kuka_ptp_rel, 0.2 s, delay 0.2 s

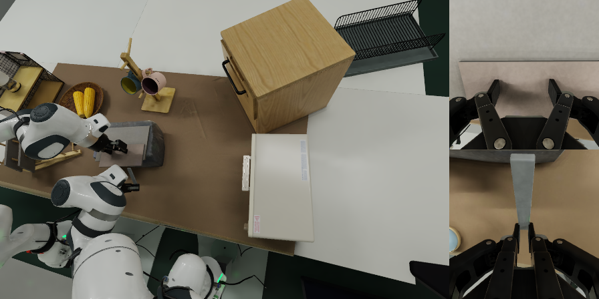R joints 80 -24 -31 -149 -27 135 58, 299 -60 103, 20 4 -98, 20 -98 0, 14. L joints -72 1 31 -119 -1 119 -49, 429 49 137, 0 -1 -100, 19 -98 1, 71. Camera 255 -583 921, 30 20 -93, 20 -97 -15

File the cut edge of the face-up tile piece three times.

R: PTP_REL {A1 0.62, A2 3.65, A3 2.11, A4 2.13, A5 -0.63, A6 1.97, A7 3.42}
R: GRIP(0.0)
L: GRIP(70.4)
